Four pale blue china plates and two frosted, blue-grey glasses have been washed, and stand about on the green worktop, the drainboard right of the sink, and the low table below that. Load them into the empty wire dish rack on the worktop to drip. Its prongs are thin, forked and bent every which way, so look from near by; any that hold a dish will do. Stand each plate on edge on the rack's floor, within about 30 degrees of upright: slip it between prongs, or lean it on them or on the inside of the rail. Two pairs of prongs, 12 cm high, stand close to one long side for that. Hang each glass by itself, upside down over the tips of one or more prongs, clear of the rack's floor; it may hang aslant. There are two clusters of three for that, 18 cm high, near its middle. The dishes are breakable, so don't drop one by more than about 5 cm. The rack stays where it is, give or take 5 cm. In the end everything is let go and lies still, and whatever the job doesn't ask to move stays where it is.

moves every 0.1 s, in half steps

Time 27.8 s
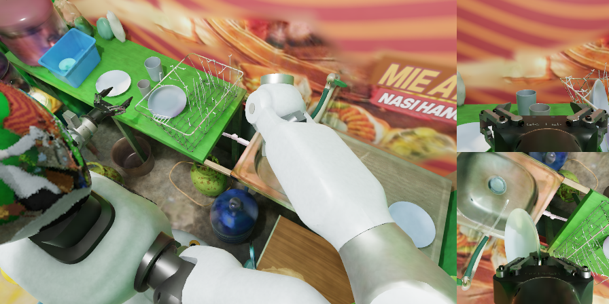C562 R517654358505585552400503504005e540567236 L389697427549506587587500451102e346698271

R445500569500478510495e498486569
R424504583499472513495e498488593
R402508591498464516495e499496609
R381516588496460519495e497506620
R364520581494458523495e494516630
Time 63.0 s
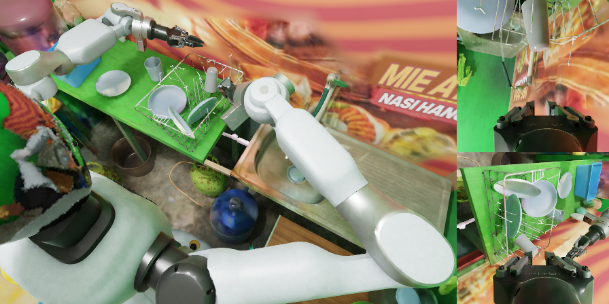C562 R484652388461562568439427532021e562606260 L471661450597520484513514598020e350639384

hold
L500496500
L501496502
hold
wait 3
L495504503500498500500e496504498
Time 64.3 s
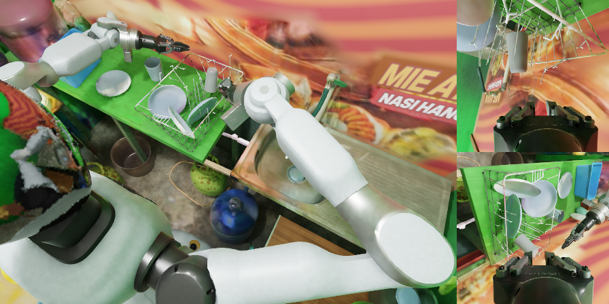C562 R484652388461562568439427532021e562606260 L452676461597525508486522597020e335642375

L349594542488452518500e400496428
L334588530490452524500e403478421
L325580517493452532500e408458418
L326564507496456537500e420436421
L336544493500462539500e437418429
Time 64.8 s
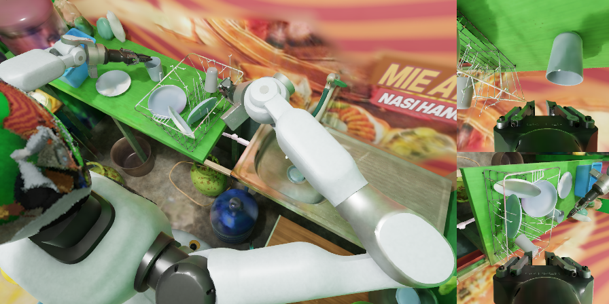C562 R484652388461562568439427532021e562606260 L406696470574549546440516579020e313632356

L352530485502468542500e453408438
L372516476503474544500e471406450
L402504473504480541500e488402465
L425496471504486541500e501404477
L452496472502492535500e508424487
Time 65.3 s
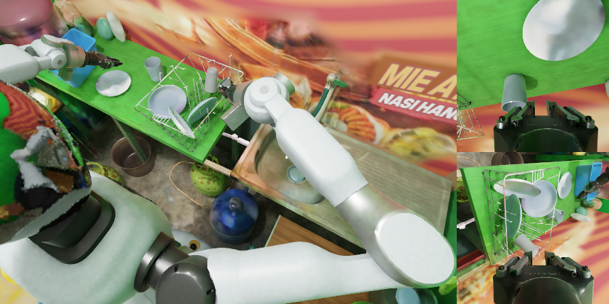C562 R484652388461562568439427532021e562606260 L376697467540568561424488563020e307610345

L474496476501496523500e510444493
L486500483500498514500e508468497
L496502491500500507500e503486498
L502502496
hold
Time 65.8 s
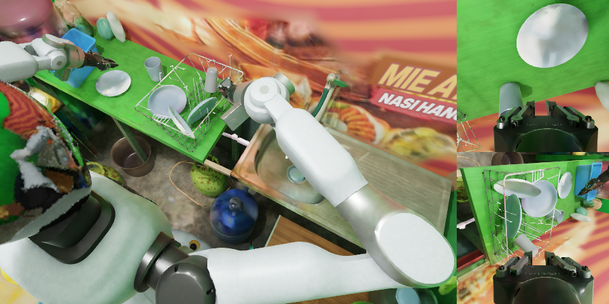C562 R484652388461562568439427532021e562606260 L373697464533571562424480562020e309603345

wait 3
L496506498e501498502
L488514496500498507500e505492504
L474528494502494518500e510486510
L464536490502494525500e516482516
L460546484503494532500e520480523
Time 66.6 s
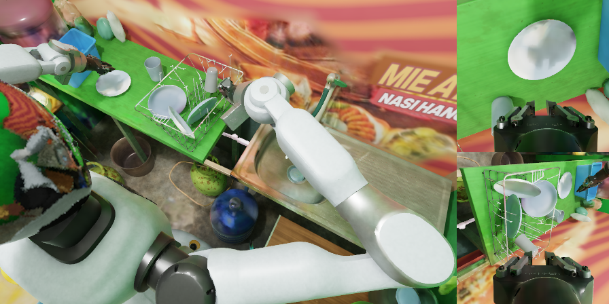C562 R484652388461562568439427532021e562606260 L366703464519573565425468558020e311600347

L454546483504494538500e526478528
L459546475504496541500e531478535
L463544470506498544500e537480540
L472540466509502545500e540486545
L485538460509508545500e545492549
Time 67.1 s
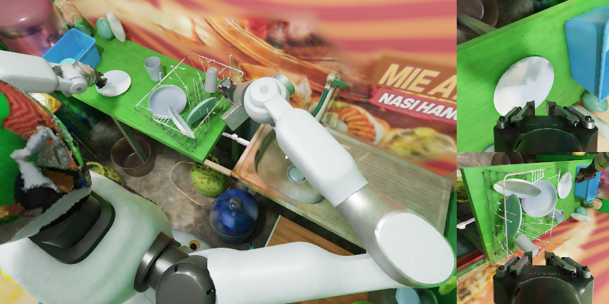C562 R484652388461562568439427532021e562606260 L355712458489569571442437552020e320596357

L495532457508510543500e546498551
L508528456508512540500e548506552
L522526454509516535500e546514551
L531526450509518530500e544520547
L534522450506518527500e541524542
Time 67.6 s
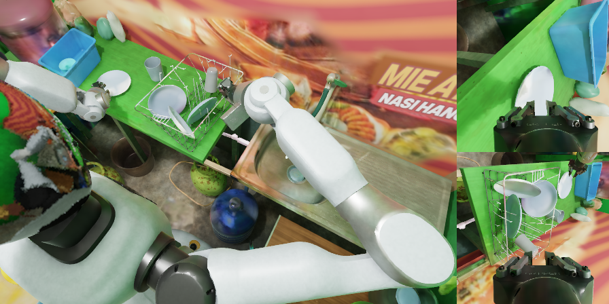C562 R484652388461562568439427532021e562606260 L358717448477556580473418550020e331599369

L536520454505516521500e534524535
L532516459505514514500e528524527
L526514468502510511500e521520520
L515508480502506506500e513512513
L509502492e506504505
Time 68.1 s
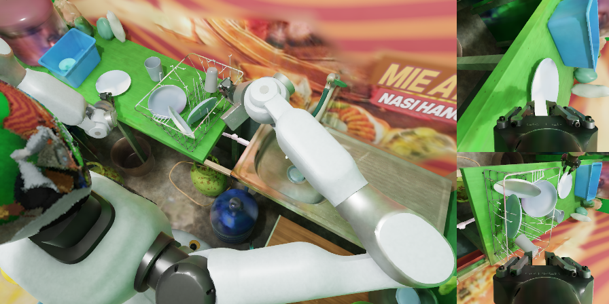C562 R484652388461562568439427532021e562606260 L363720440478550584486414549020e337604375

L502502496
hold
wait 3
L497516514
L496534529
L488536539
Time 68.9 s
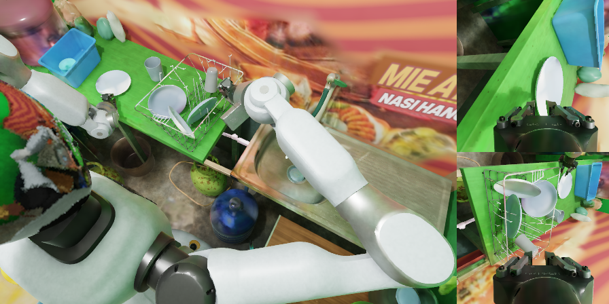C562 R484652388461562568439427532021e562606260 L363725443479551583486414549020e339606377

L489528541
L488520539
L490514538
L489510537
L489508537
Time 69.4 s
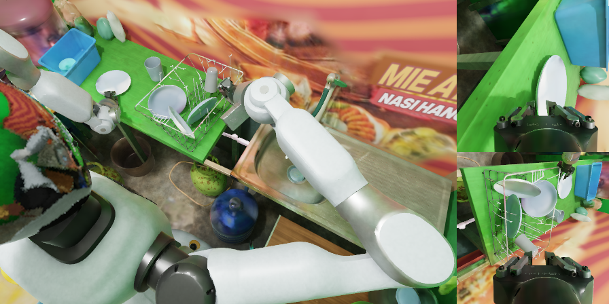C562 R484652388461562568439427532021e562606260 L361730452479551583486414549020e342609379

L491504523500500500480
L495500511500500500480
L498498504500500500488
L499494506503500501495
L499494506503500501495
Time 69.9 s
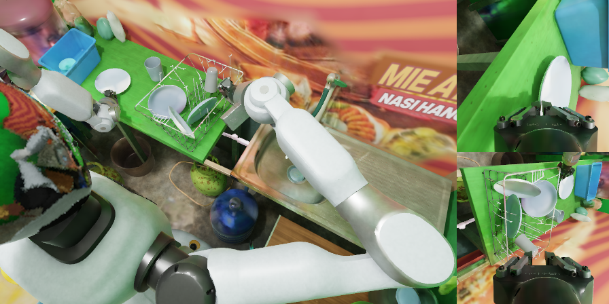C562 R484652388461562568439427532021e562606260 L361730453479551583486414549005e342609379

L499496506503500501495
L499482506
L499468503
L503446501
L502434496
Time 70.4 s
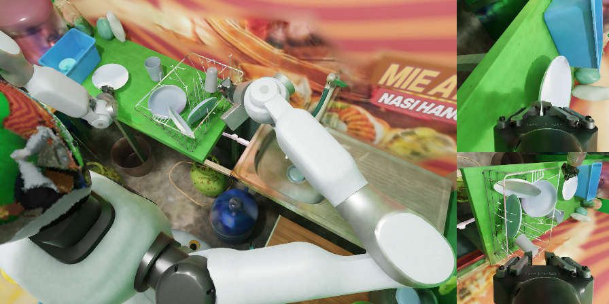C562 R484652388461562568439427532021e562606260 L360722454478550584487413548005e340605377

L503454498
L503486498e505482497
L498504494e509494503
hold
hold
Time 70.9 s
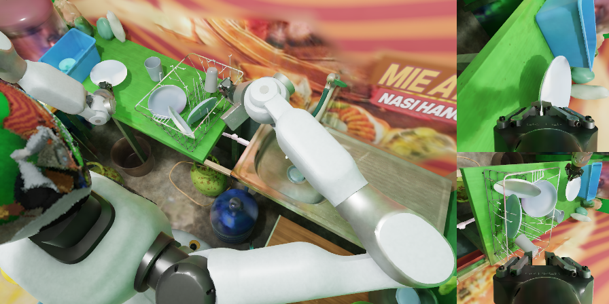C562 R484652388461562568439427532021e562606260 L360719454479550584487413548005e339600375

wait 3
L501498502499498498495e500498500
L504492509499494496495e500498500
L510482522504490492495e503498501
L515470536507486488495e504500502
L516464542508482483495e503498501
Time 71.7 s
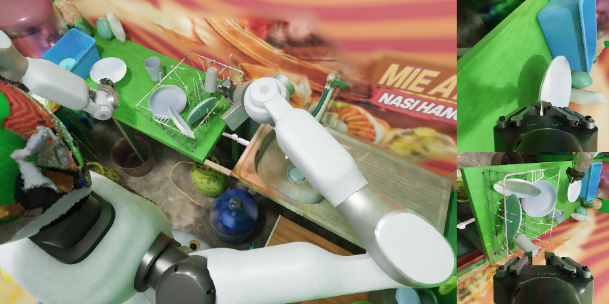C562 R484652388461562568439427532021e562606260 L362716457474551582476414546005e340600375

L523456548508478480495e503498501
L530448552509474474495e504498502
L537446550507472471495e504498502
L544444547506470467495e504498502
L554440543506468462495e505498504
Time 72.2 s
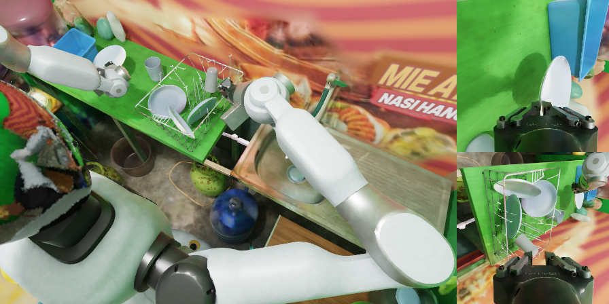C562 R484652388461562568439427532021e562606260 L370704467467555577445423532005e340600376

L565440538502468457495e507498503
L575438532497470453495e504498502
L586434526495470450495e504498502
L597428519495472446495e506498501
L610424510492476445495e506498501
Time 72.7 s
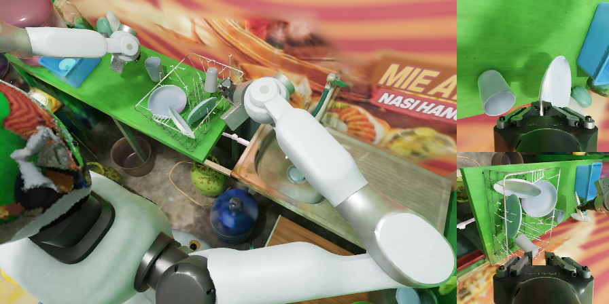C562 R484652388461562568439427532021e562606260 L391690471476573564411457515005e341599376

L618420502488480443495e506498501
L628410496487484441495e507498503
L629402487484486441495e504498502
L632392481482490442495e507498503
L627386474482494445495e507498503
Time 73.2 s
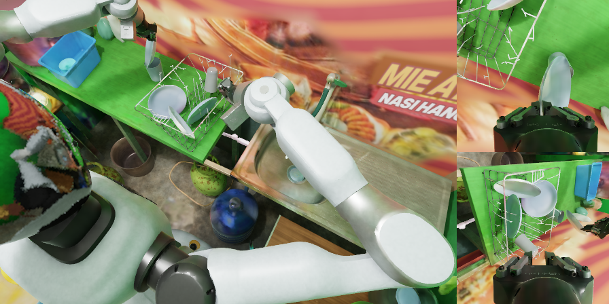C562 R484652388461562568439427532021e562606260 L424668466511587549401509506005e343599377

L617384469484498448495e504500502
L608382467485500450495e503500501
L596384464483502454495e504500502
L580390465485504460495e504500502
L568400468489506466495e503498501
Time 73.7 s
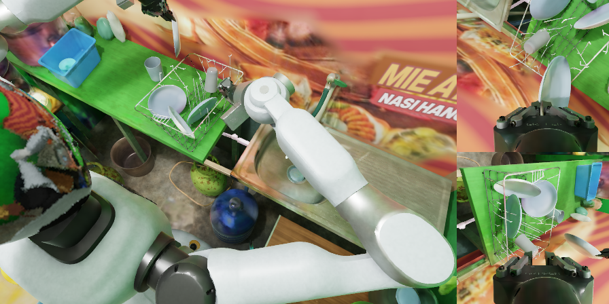C562 R484652388461562568439427532021e562606260 L449640455546582535412548503005e344599377

L551418472491504472495e503500501
L537436480494504480495e500500500
L520460491498502487495e500500500
L508484497498500494495e499500498
L504492499
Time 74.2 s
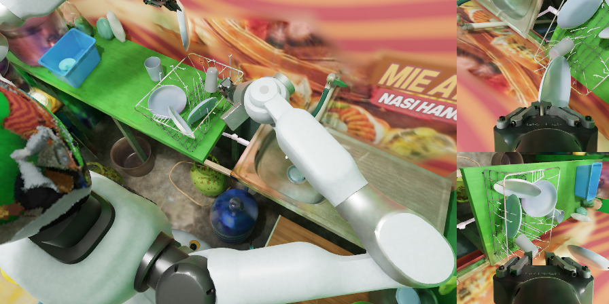C562 R484652388461562568439427532021e562606260 L455630452556577531419558502005e344599377

L503494501
L503494501
L503494501
L503494501
L503494501
L503494501
L501496502
hold
